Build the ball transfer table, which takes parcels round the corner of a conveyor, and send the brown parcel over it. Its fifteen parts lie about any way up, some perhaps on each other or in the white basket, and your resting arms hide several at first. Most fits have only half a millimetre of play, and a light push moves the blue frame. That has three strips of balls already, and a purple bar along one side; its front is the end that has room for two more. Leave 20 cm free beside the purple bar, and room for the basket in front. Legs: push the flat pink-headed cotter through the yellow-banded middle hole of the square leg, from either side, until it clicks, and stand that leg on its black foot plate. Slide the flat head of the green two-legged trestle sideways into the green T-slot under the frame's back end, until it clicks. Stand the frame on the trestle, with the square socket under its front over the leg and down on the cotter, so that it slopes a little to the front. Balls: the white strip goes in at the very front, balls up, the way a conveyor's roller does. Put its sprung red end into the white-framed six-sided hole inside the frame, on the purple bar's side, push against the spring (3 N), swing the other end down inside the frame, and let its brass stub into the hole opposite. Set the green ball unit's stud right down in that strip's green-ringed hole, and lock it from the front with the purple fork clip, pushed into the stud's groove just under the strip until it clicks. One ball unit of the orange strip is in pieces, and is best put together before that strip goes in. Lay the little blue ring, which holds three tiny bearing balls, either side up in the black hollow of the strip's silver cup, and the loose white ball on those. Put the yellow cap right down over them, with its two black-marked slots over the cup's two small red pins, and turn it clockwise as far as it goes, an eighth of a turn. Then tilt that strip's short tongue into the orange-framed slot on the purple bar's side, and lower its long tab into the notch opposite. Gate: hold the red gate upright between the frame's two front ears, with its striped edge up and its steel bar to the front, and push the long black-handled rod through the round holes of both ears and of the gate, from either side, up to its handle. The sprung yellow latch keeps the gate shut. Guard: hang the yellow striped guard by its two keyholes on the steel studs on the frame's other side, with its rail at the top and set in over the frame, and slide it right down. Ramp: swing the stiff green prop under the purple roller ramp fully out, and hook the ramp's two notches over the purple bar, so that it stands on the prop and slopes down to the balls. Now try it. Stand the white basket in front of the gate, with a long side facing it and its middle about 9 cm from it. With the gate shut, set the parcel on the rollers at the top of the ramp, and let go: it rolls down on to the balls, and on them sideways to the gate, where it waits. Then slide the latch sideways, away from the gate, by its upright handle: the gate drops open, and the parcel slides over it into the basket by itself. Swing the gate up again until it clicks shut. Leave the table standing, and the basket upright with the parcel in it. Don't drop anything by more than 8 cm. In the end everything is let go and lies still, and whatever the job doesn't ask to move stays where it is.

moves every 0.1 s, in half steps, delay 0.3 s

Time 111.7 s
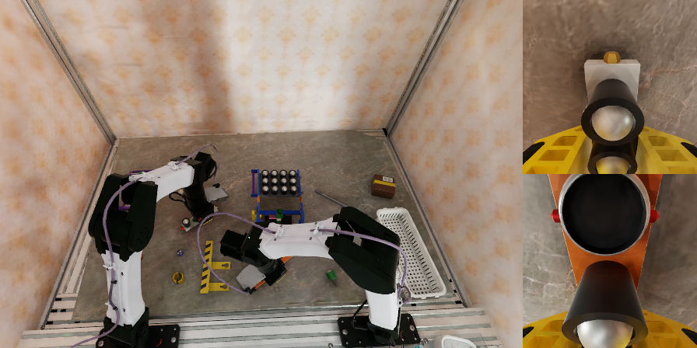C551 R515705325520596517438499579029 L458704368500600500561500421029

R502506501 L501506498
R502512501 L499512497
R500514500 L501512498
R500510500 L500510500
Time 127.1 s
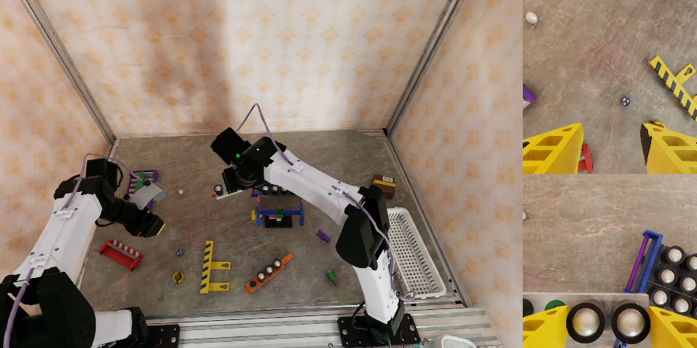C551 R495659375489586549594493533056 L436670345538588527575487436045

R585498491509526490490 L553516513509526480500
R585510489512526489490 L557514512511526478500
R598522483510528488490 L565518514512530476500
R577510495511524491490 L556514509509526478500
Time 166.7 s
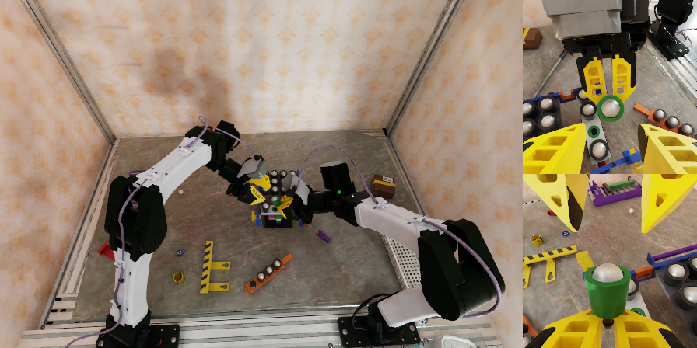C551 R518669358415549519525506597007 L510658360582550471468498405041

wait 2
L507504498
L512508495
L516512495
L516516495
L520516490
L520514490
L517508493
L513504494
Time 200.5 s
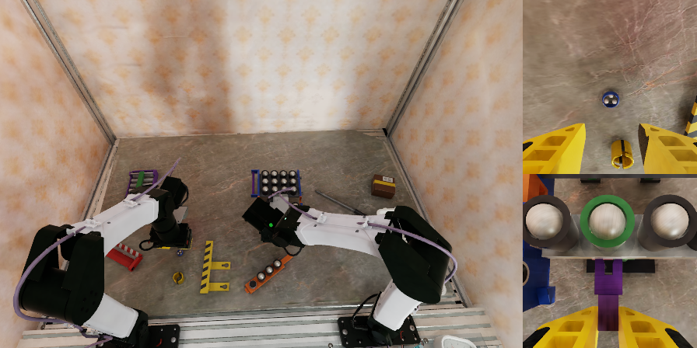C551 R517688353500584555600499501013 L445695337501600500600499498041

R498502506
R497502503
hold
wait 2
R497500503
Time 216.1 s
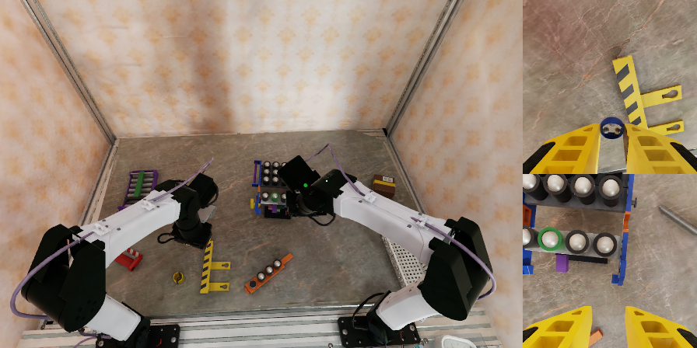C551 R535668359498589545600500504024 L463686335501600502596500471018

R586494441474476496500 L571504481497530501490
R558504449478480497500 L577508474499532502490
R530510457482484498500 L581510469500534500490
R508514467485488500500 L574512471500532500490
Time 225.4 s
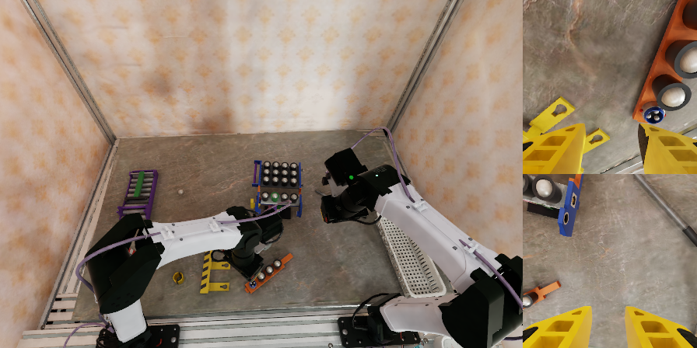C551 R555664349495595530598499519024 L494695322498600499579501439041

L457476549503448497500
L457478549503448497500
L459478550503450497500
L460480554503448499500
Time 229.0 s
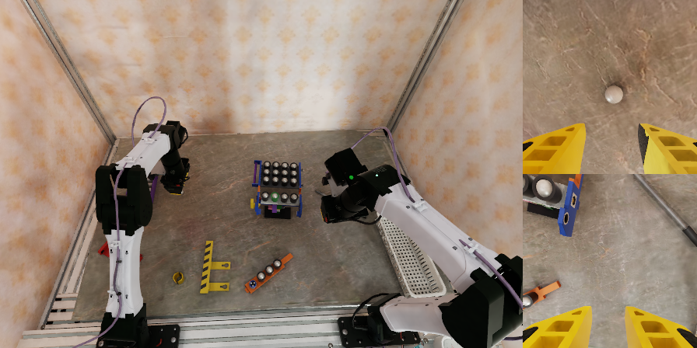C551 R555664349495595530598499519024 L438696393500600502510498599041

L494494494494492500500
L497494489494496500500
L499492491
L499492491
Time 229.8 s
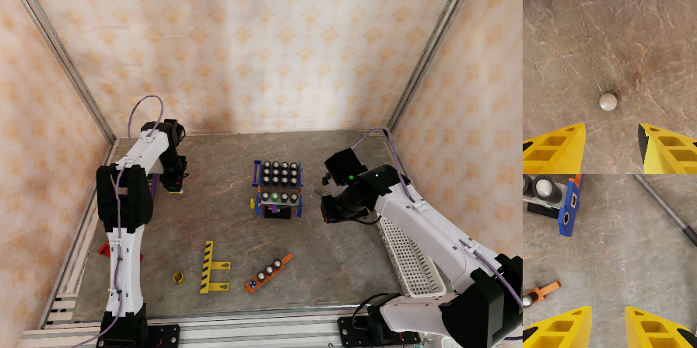C551 R555664349495595530598499519024 L436695395500600501502499600041

hold
hold
hold
hold
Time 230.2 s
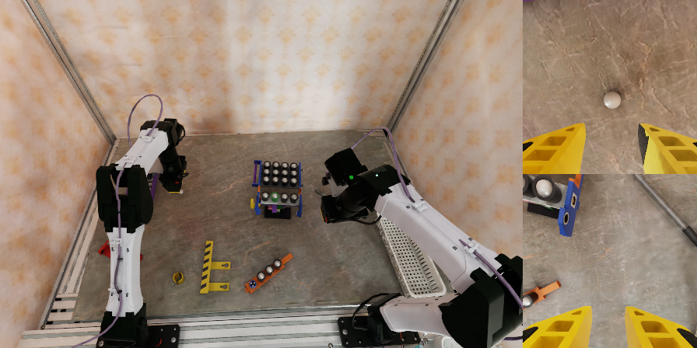C551 R555664349495595530598499519024 L436695394500600499502501600041

hold
L501518504
L501532504
L503542505
L501540504
L501540503
L503536505
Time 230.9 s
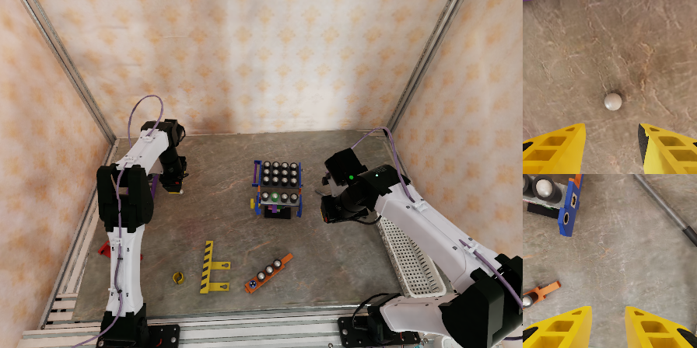C551 R555664349495595530598499519024 L436696394500600499502501600041

L503536505
L502534507
L503534505
L501534504
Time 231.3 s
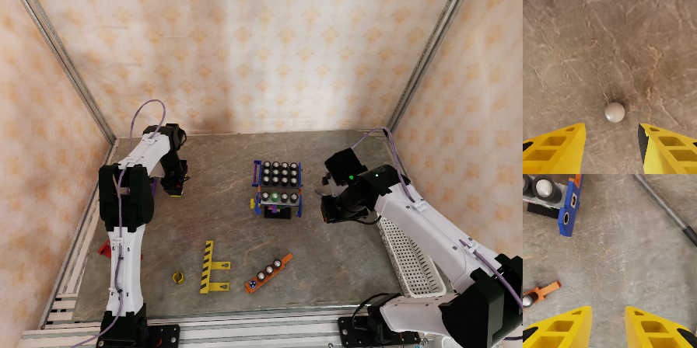C551 R555664349495595530598499519024 L436700394500600498502502600041

L501534503
L501528503
L501522503
L501518503
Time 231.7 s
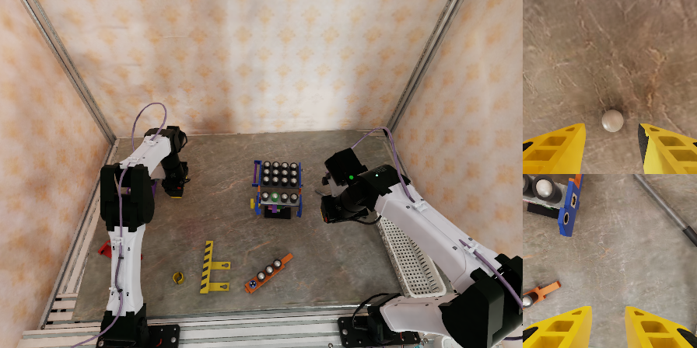C551 R555664349495595530598499519024 L436703394500600498502502600041

L502516501
L502516501
L502516501
L502512501
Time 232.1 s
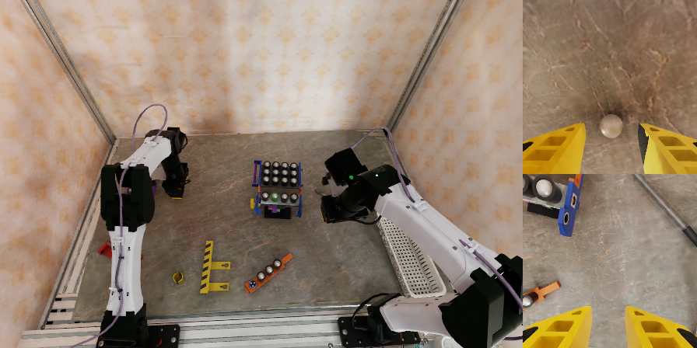C551 R555664349495595530598499519024 L436704394500600499502501600041

L501508503
L502504501
hold
hold
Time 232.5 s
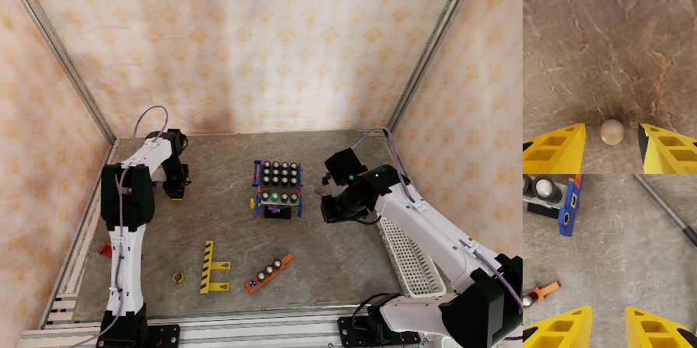C551 R555664349495595530598499519024 L436706394500600499502501600041

hold
L500498500
L498498499
hold
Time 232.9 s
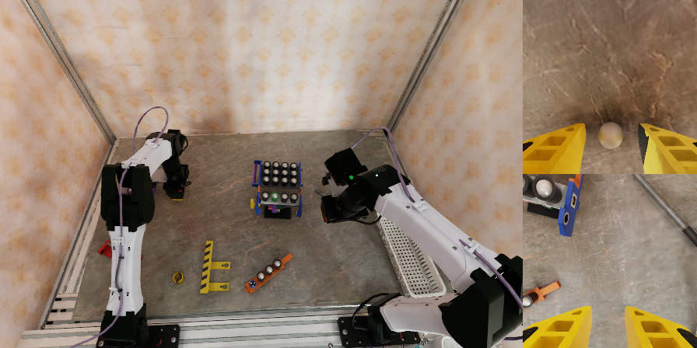C551 R555664349495595530598499519024 L436706394500600499502501600041

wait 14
L498498499501500498460
L498498499501500498460
L499482497500500500482
L501468498500500500484
L503438497500500500484
L502408501502500501484
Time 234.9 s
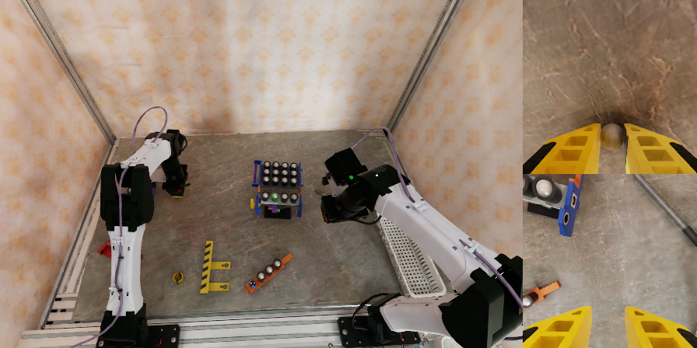C551 R555664349495595530598499519024 L435706394500600499501501600017

L503418503
L503440497
L503462490
L504466495
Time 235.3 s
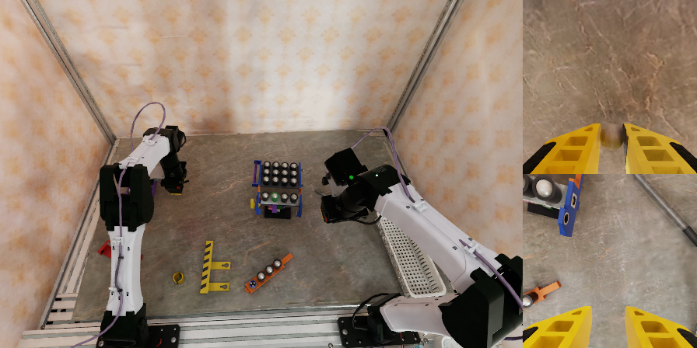C551 R555664349495595530598499519024 L435701395500600499501501600017

L504466499
L503466503
L503466505507502498490
L504468508507502498490
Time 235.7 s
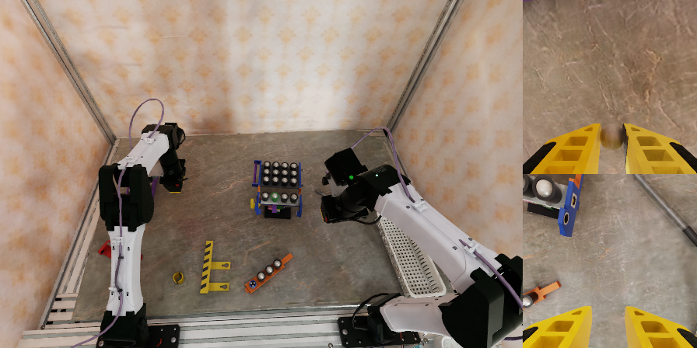C551 R555664349495595530598499519024 L435699393500600496501504600017

L503474505506500500490
L501488503
L500500500
L501508498
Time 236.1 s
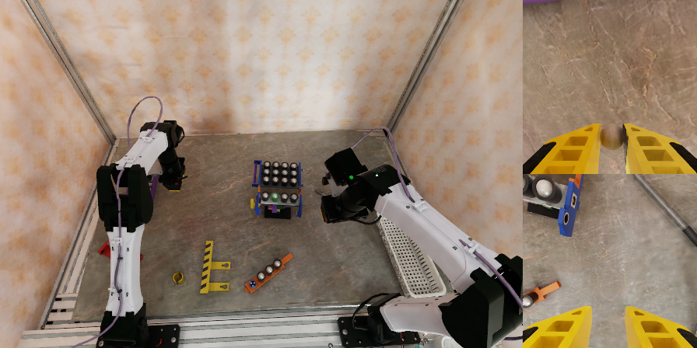C551 R555664349495595530598499519024 L435696394500600499501501600017

L501508498
L501508498
L501508498
L501508498
L501508498
L498508499
L499508497
L500508500
L522508478498516499490
L543506457500532500490
L542502459501532498490
L552482468511542497490
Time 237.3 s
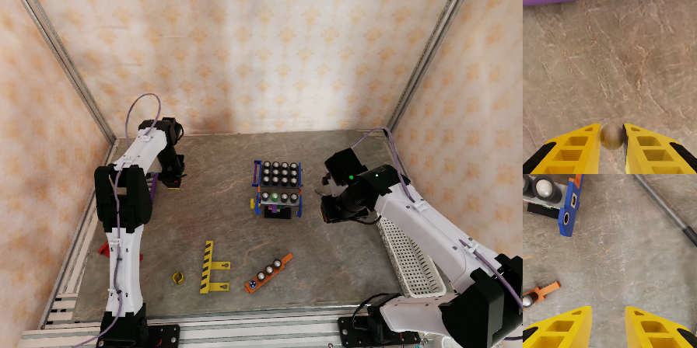C551 R555664349495595530598499519024 L435694394500600499502501600017

L552474475518546497490
L556480457513552498490
L563484455513556498490
L563488455513558498490
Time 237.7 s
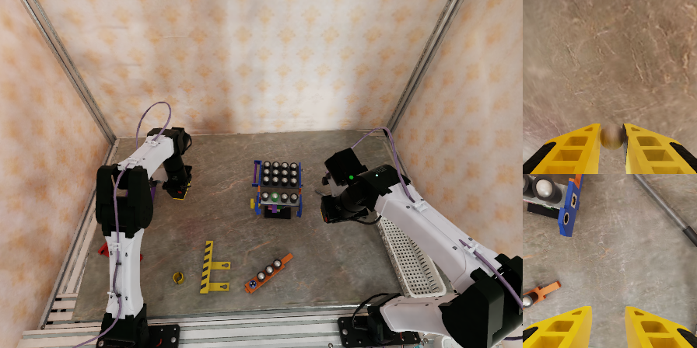C551 R555664349495595530598499519024 L442696383500600494519506598017

L561490452513558498490
L559488454514558496490
L559488454512558495490
L561488452512558495490
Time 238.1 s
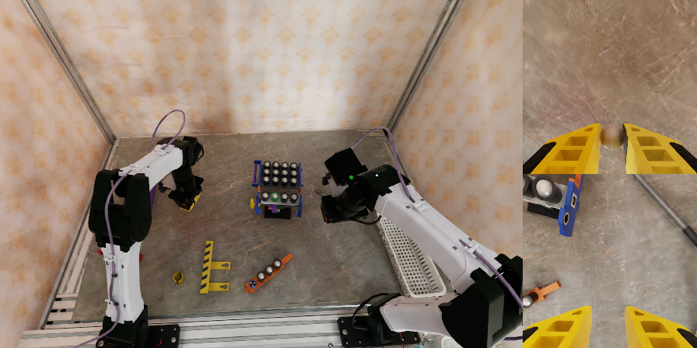C551 R555664349495595530598499519024 L451695372500600494542506591017

L562490450512558495490
L543492470509542497490
L543492472509540497490
L546492467510544495490
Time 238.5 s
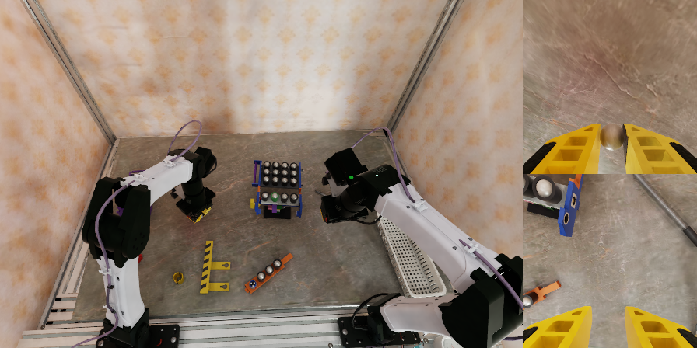C551 R555664349495595530598499519024 L460695362499600495565504576017

L554494448509550497490
L565490441509556497490
L564490445510556495490
L561492446508556494490
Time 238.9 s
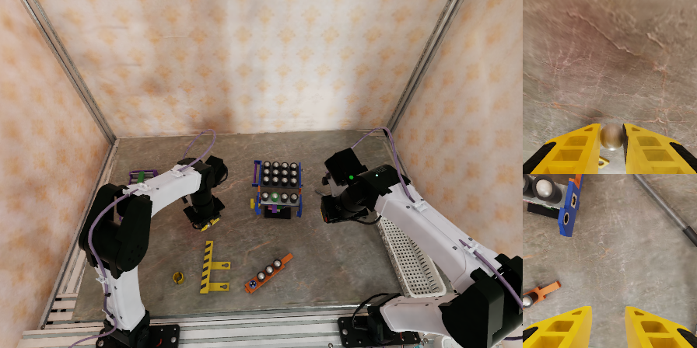C551 R555664349495595530598499519024 L467694353499600495580504560017

L539496468508538496490
L542496467508538494490
L547496458508542494490
L556494444506550494490
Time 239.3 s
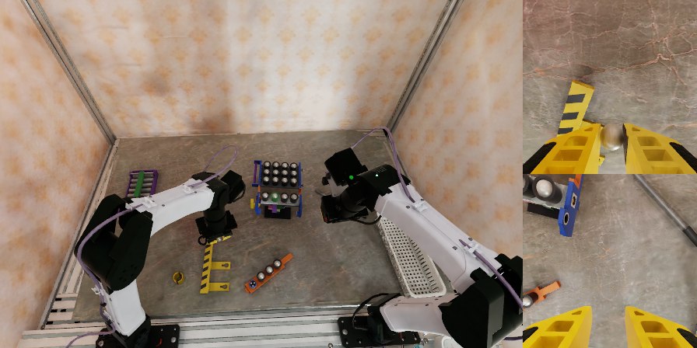C551 R555664349495595530598499519024 L477693342498600496593503536017

L566492439506556494490
L563492440506556494490
L559494439506554495490
L560494437506554495490
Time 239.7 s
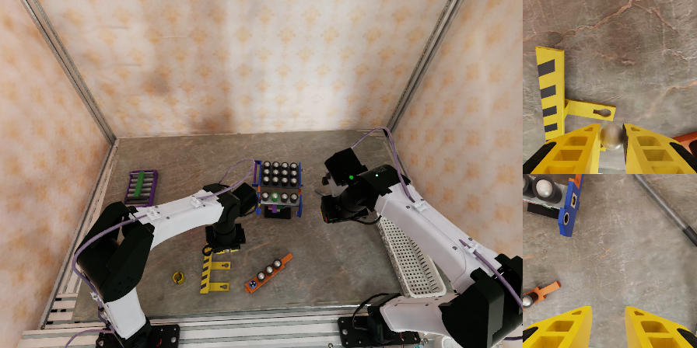C551 R555664349495595530598499519024 L485693332498600497599502511017

L556494442504550495490
L540494460504538495490
L536498472504532493490
L534502477504528493490
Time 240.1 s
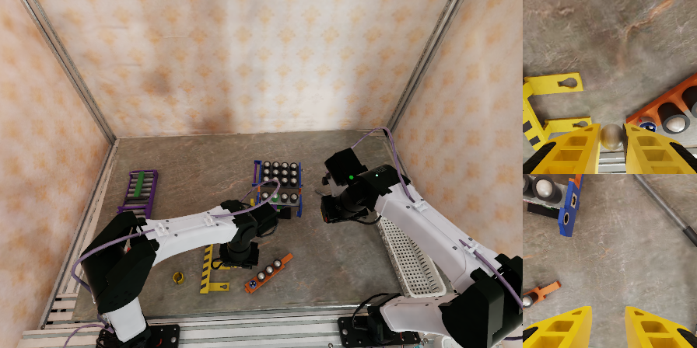C551 R555664349495595530598499519024 L494693320498600497599502483017

L536506478504528493490
L535506482504524493490
L528514492504516495490
L521520500504510495490
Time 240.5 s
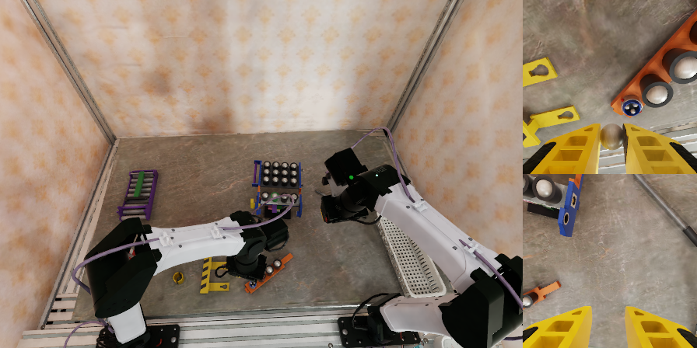C551 R555664349495595530598499519024 L498693314498600498595502469017

L518526504504508495490
L513532504503506497490
L510536501503506499490
L510538501501506498490
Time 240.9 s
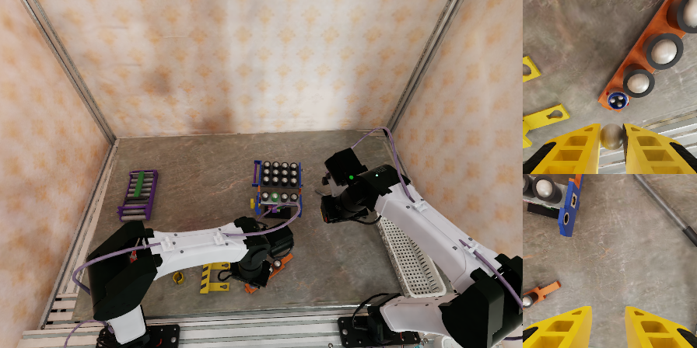C551 R555664349495595530598499519024 L500693313499600499594500465017

L510532501501506498490
L510524501
L510520501
L508518502
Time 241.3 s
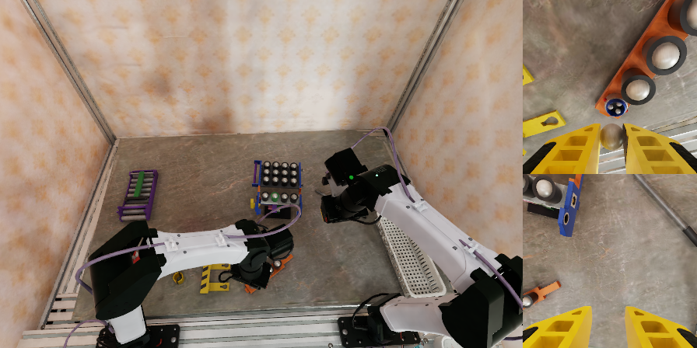C551 R555664349495595530598499519024 L500696313500600499593500464017

L508518502
L508518501
L506516500
L504510499
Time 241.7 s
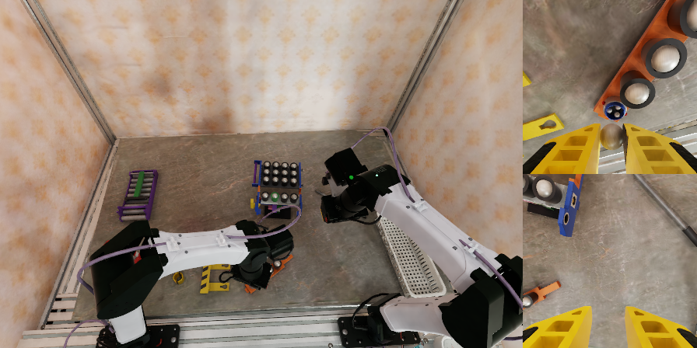C551 R555664349495595530598499519024 L501697313500600499593499464017

L502504501
hold
hold
hold
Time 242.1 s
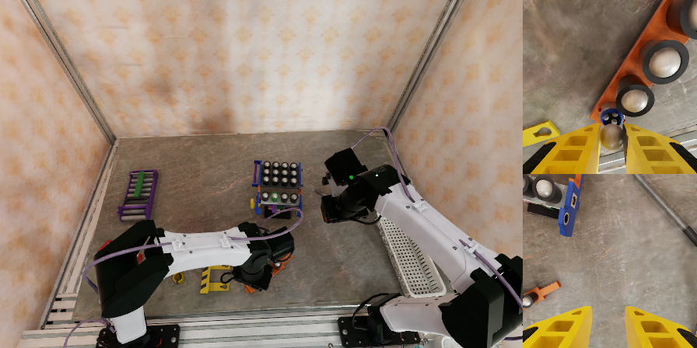C551 R555664349495595530598499519024 L501699313500600499593499462017

hold
L497504501
L495510503
L497510503
L497506503
hold
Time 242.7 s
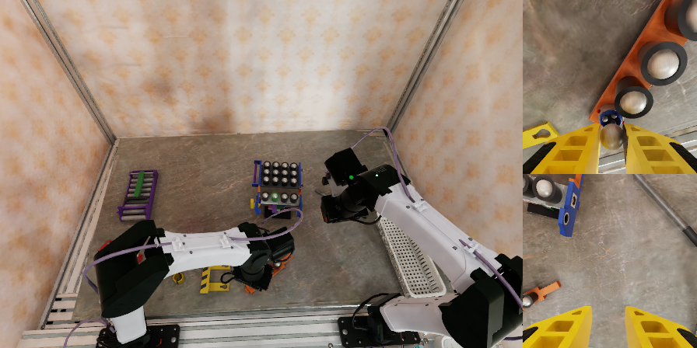C551 R555664349495595530598499519024 L501699313501600499592499462017

hold
L499504502
L500508500
L500506500
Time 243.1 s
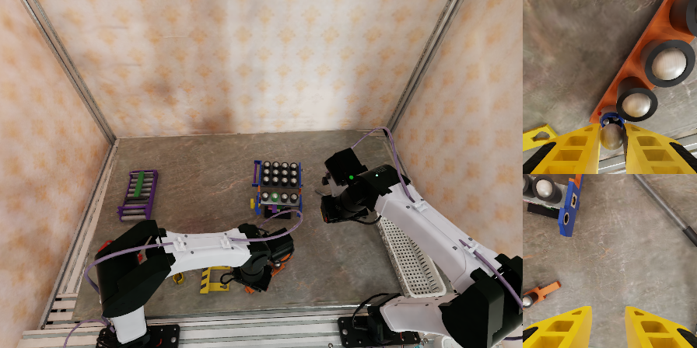C551 R555664349495595530598499519024 L501700313500600499592499462017

L499504502
hold
hold
L500500500500500500514
L500500500500500500511
